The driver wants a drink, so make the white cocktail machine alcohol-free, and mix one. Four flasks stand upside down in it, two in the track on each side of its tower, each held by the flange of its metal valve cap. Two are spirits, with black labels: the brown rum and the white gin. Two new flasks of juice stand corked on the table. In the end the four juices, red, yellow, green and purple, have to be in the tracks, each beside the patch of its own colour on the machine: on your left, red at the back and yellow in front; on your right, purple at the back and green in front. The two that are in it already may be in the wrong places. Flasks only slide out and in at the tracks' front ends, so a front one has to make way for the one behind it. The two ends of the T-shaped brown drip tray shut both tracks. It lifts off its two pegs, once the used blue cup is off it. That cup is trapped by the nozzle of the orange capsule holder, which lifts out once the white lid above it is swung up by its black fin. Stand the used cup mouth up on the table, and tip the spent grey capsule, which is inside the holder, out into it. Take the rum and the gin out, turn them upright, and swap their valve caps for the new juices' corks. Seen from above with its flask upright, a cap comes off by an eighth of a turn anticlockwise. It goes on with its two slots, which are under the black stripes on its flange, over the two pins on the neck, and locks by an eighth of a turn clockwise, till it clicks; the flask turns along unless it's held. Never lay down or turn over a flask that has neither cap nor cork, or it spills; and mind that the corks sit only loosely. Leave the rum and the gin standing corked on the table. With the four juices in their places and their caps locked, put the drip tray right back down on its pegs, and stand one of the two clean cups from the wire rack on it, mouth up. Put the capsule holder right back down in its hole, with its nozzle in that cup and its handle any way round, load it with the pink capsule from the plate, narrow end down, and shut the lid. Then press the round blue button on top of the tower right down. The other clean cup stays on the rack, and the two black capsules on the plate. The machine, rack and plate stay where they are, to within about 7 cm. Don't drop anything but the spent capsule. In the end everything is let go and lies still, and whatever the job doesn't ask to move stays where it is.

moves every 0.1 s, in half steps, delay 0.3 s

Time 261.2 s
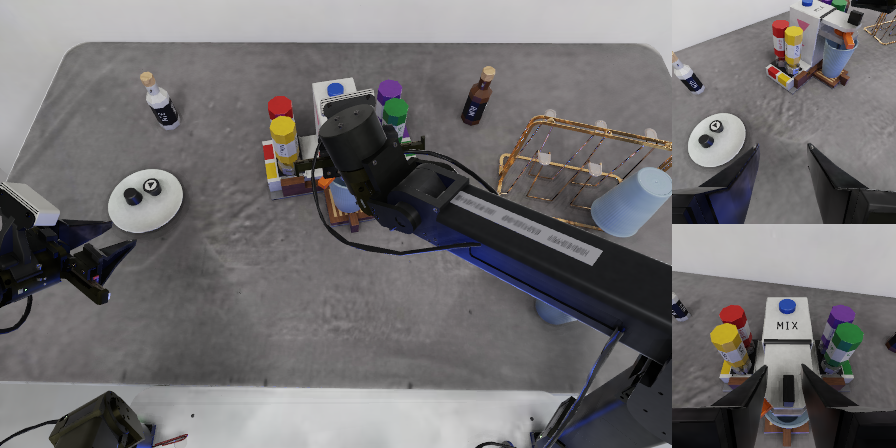C562 R506628355484555582598502518026 L431627313545562564581500442043

R487518577482480492488
R488516552486480494500
R492512535490482495500
R494512514493490495500
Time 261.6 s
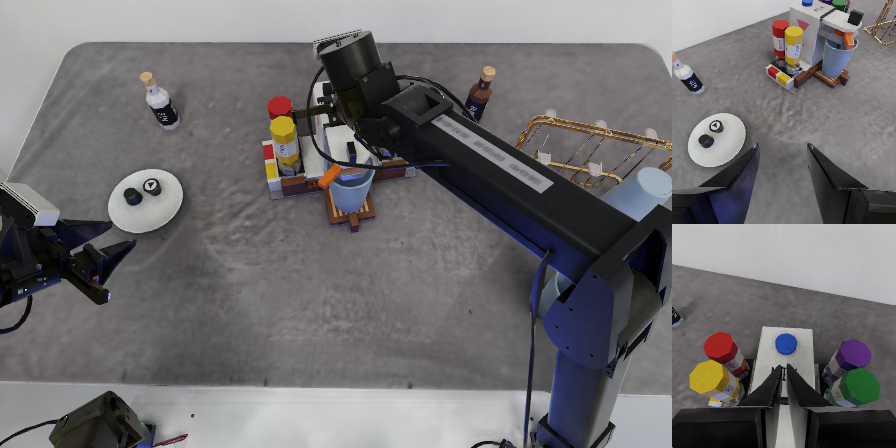C562 R503628374480562575597501525001 L431627313545562564581500442043

R497512503494494497500
R499512496
R500510497
R499510499
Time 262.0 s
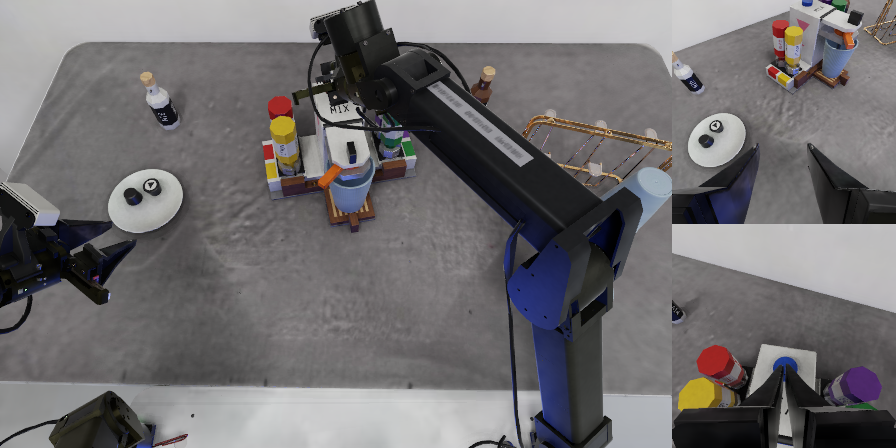C562 R502628381475565571595501533000 L431627313545562564581500442043

R499510499
R500508500
hold
hold
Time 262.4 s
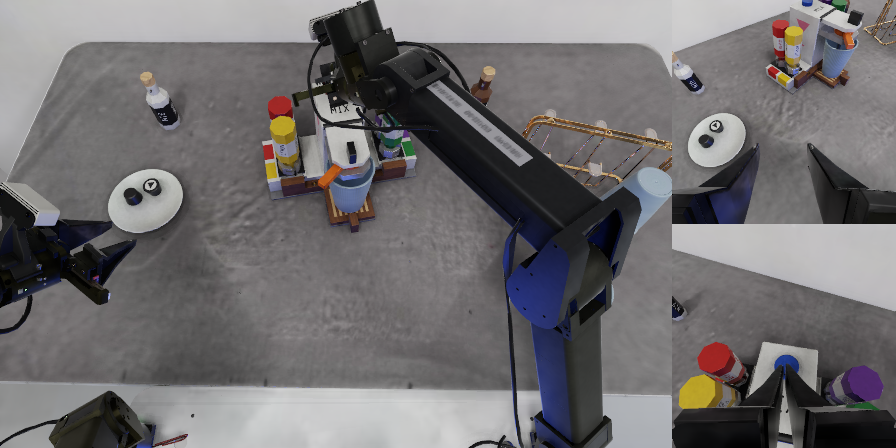C562 R502629381474567570594501534000 L431627313545562564581500442043

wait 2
R498510513
R496522525501502499500
R498528521
R499524514
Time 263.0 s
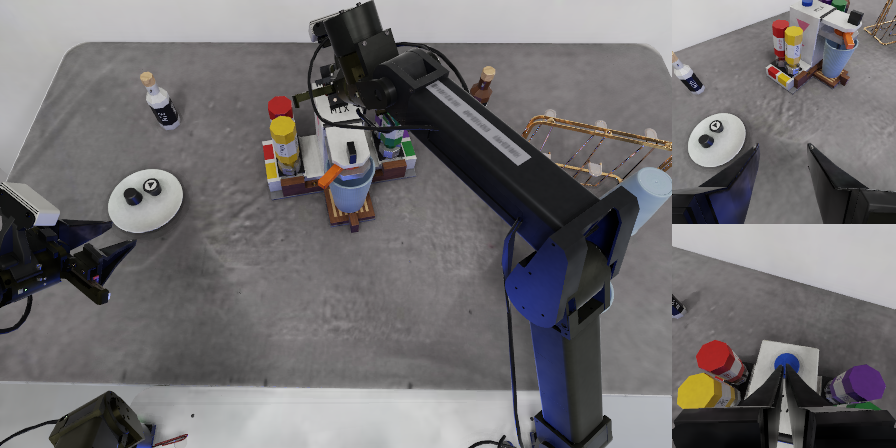C562 R502630381474567570594501534000 L431627313545562564581500442043

R500518508
R500520506
R501522504
R501526501
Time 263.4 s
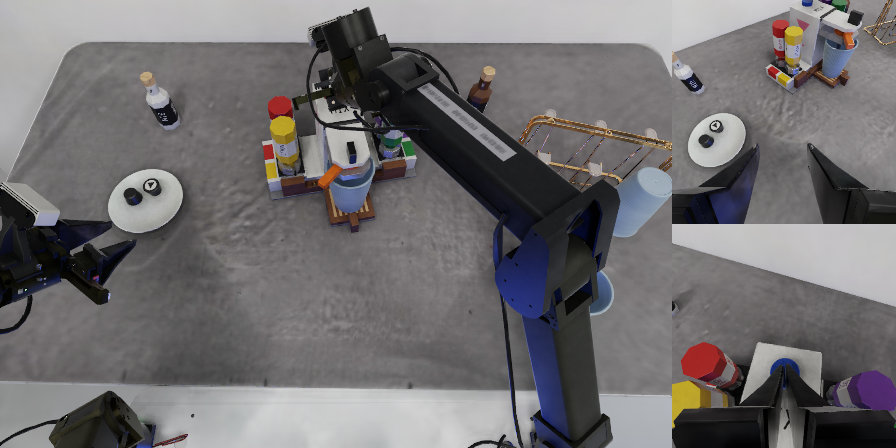C562 R501635384475568569594500534000 L431627313545562564581500442043

R501524499
R503518497
R504518496
R506518495
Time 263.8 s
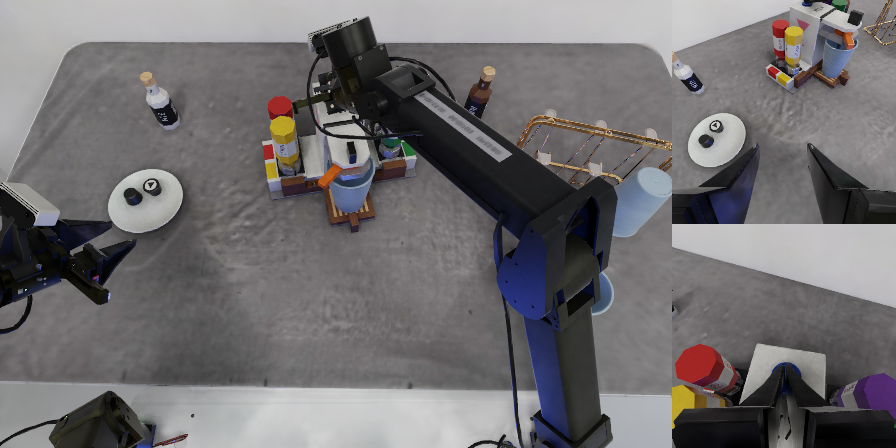C562 R501637385474565571594501534000 L431627313545562564581500442043

R506518495
R504518496
R503514497
R504514496
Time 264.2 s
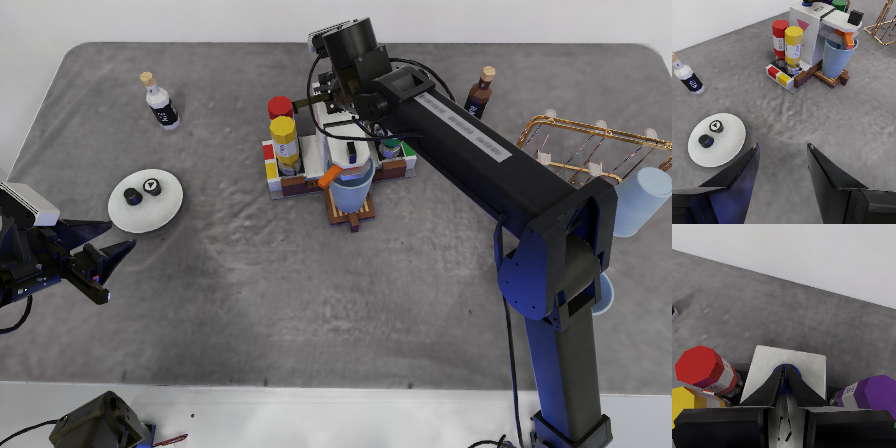C562 R501637385474565572594501534000 L431627313545562564581500442043

R504514496
R503514497
R504492496
R504468496
R510454490499498499514
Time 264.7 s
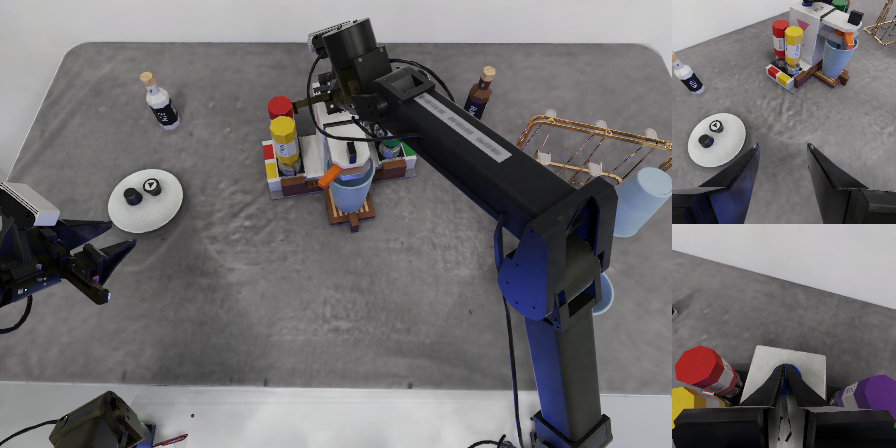C562 R501637385474564572594501534000 L431627313545562564581500442043

R516448485500498500506
R537452463506496503507
R557456438508494506500
R569454428512490510515
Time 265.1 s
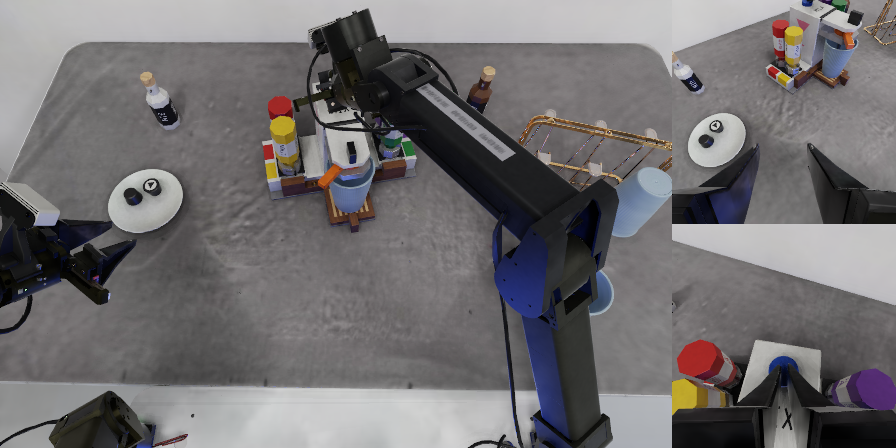C562 R503635383476569568594499534006 L431627313545562564581500442043

R575454425517490512512
R579456424515488510518
R578458422517488509512
R575458419517488509517
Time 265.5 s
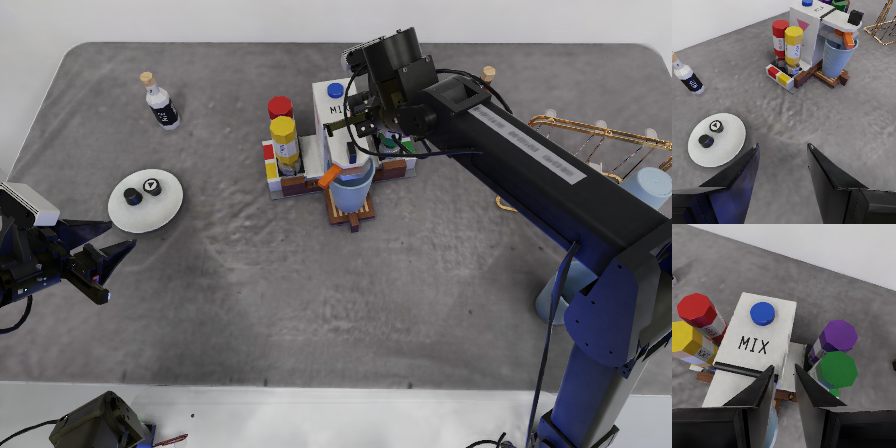C562 R516634368475571565593499537018 L431627313545562564581500442043

R577460418515488508512
R578460419514486509517
R581464417512486508512
R580468412514486506511
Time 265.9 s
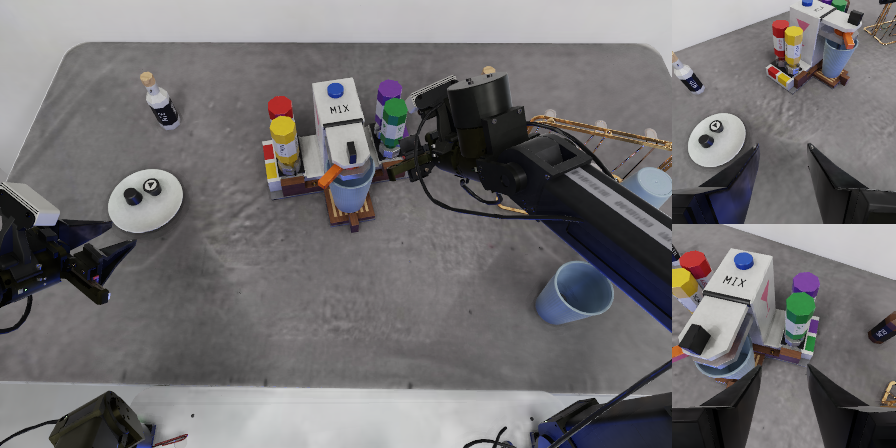C562 R534633350470569566591499542041 L431627313545562564581500442043

R578470411513486505506
R578472408513484505500
R577474407511484503500
R567476413511482503500
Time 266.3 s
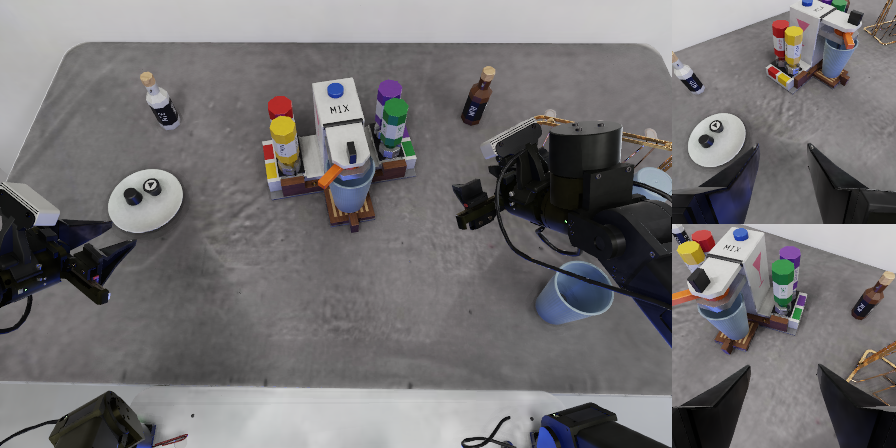C562 R552631333465567566589501546058 L431627313545562564581500442043

R558476422513482502500
R538476441514484501500
R523474457513484499500
R506474480514488498500
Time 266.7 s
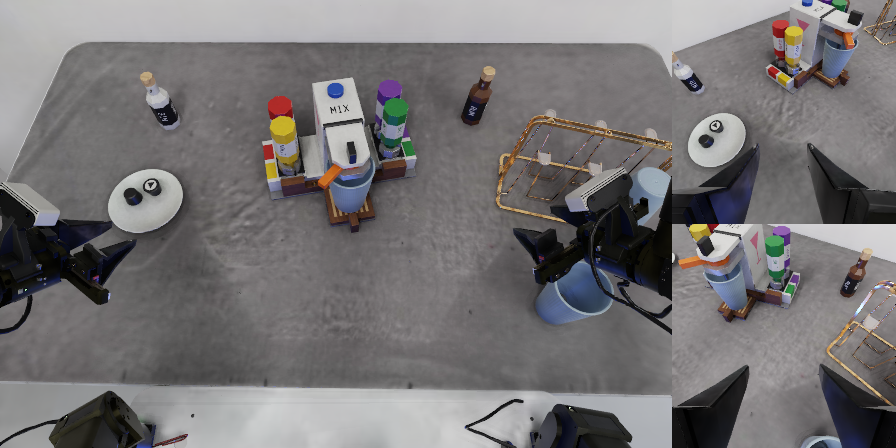C562 R570631316461566564587503550060 L431627313545562564581500442043

R496478496514492498500
R493478504513494499500
R494476505513496499500
R496476504511496498500
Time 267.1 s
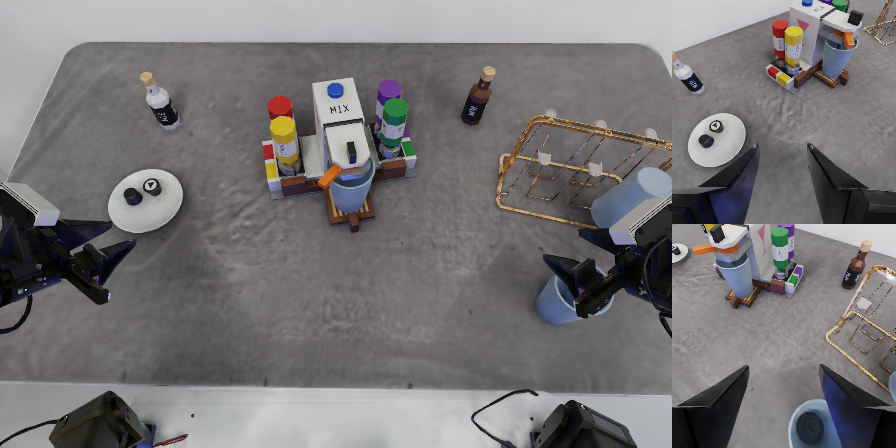C562 R575630308457565563584504554060 L431627313545562564581500442043

R496476504511496498500
R496484504510498499500
R497490503507498499500
R500494503
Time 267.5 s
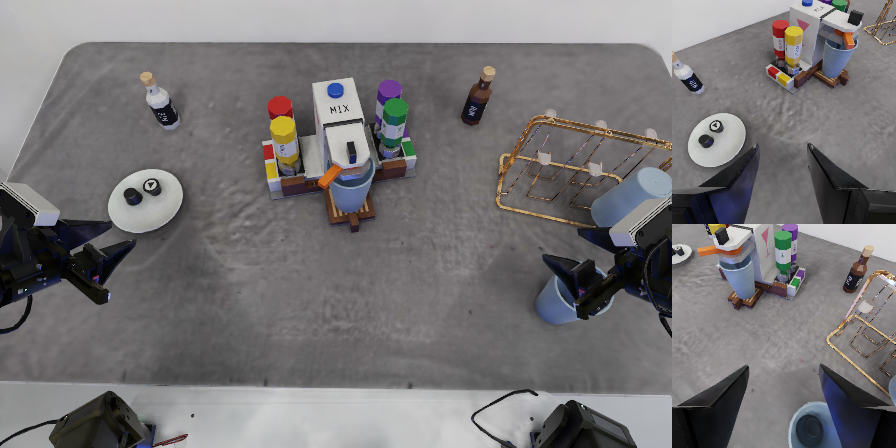C562 R575629308456564563583503555060 L431627313545562564581500442043

hold
hold
hold
hold
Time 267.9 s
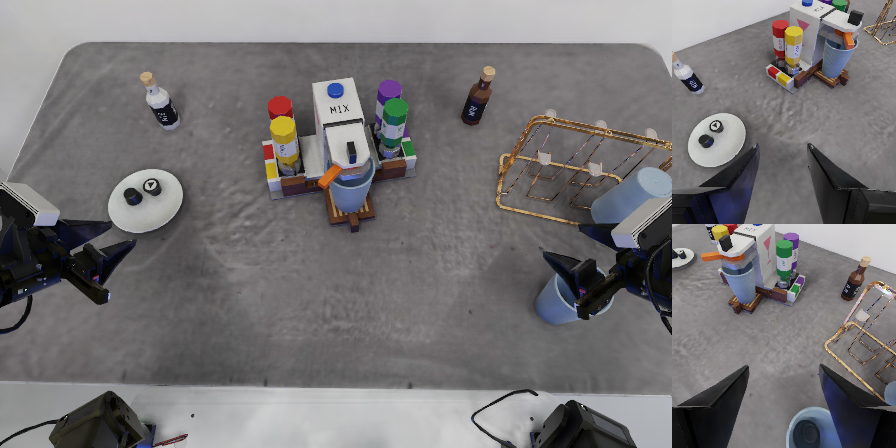C562 R574628309456562565583500556060 L431627313545562564581500442043

hold
hold
hold
hold
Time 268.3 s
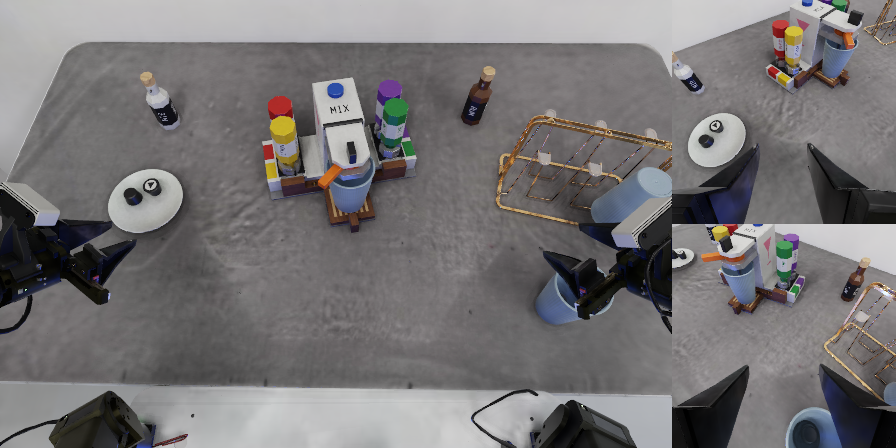C562 R574628309456562565583500556060 L431627313545562564581500442043

hold
hold
hold
hold
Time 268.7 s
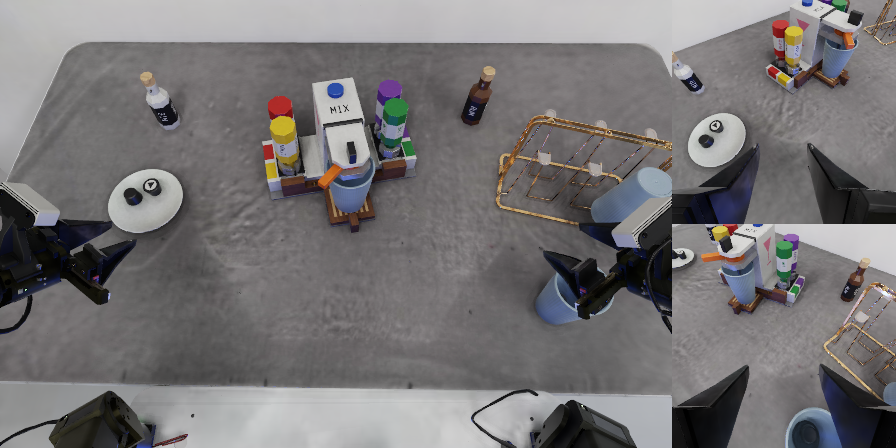C562 R574627309456562565583500556060 L431627313545562564581500442043

hold
hold
hold
hold
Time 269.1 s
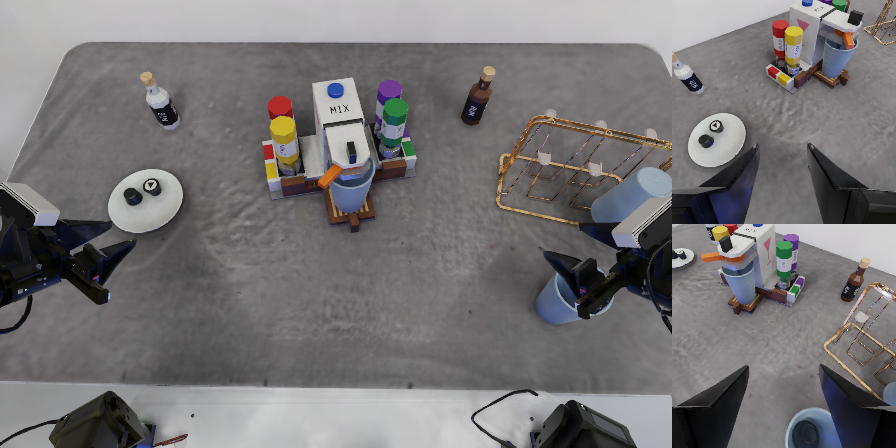C562 R574627309456562565583500556060 L431627313545562564581500442043

done
